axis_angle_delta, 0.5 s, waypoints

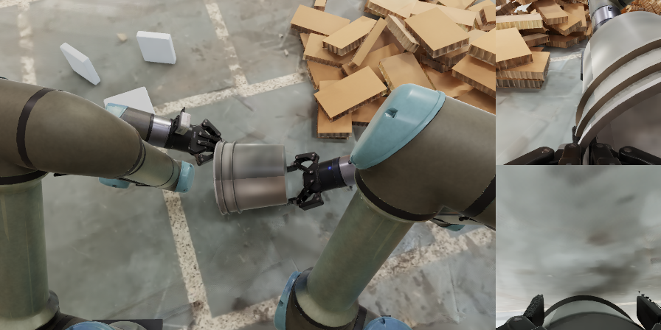R 410 -116 43, 0 84 -54, -100 0 0, 87. L 499 27 95, -5 -90 -43, -100 6 -2, 7. Camera -4 -18 1017, 44 0 -90, -1 -100 0

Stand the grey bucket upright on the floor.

right position: -0.1 -1.7 0.1; rotation: 0.84 0.55 0.00 0.1
left position: 0.3 0.5 2.7; rotation: 1.00 -0.06 0.01 9.1; gripper: 0.0
